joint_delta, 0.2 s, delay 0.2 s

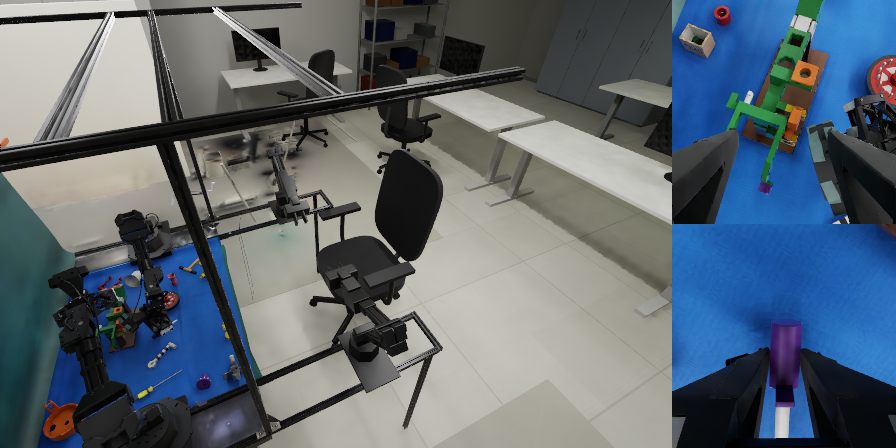R joints 7 45 -23 -17 67 72, -11 74 28, 26 6 -96, 49 -87 8, 15. L joints 14 -34 30 0 40 1, 82 137 330, 18 -72 -67, -97 -24 0, 47. Camera -346 1033 1182, -32 -70 -63, -91 42 0

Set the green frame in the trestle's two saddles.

R527497388511601321485 L500500500500500500501
